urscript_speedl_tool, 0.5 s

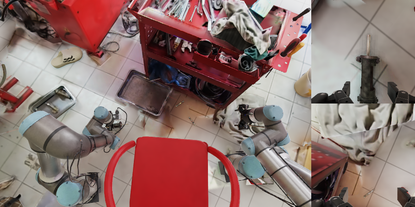R 494 1140 288, -17 97 15, -10 14 -99, 87. L -313 1369 305, 1 100 0, 13 0 -99, 68. Camera 1454, 0 95 32, 100 0 0

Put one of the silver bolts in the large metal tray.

speedl(in_tool([-0.147, -0.067, 0.143, -0.24, 0.32, 0.46]), a=5) # right
rq_move(0) # right
speedl(in_tool([0.000, 0.000, 0.000, 0.00, 0.00, 0.00]), a=5) # left
rq_move(58) # left
